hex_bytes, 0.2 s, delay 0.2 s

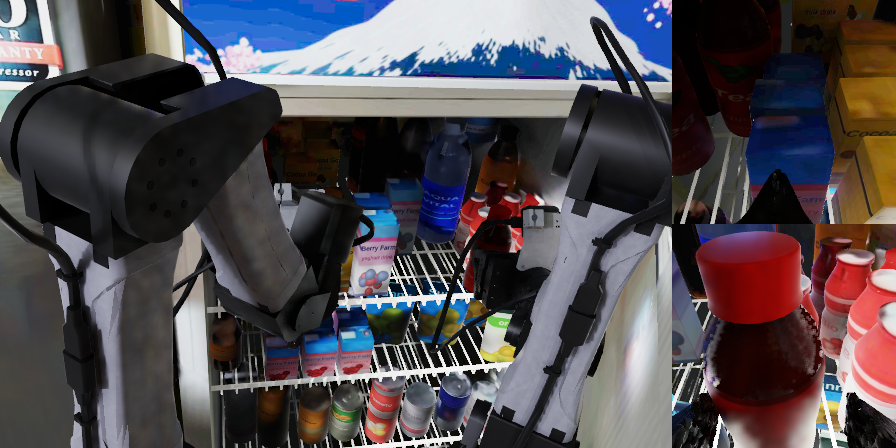R 260 460 636, -13 26 96, 99 5 12, 62. L -23 457 617, -16 39 91, 99 1 16, 0. Camera 529, 5 55 83, 100 -8 0

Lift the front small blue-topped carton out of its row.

84580C7947F08257EC58080F7F87F2800800800FFF
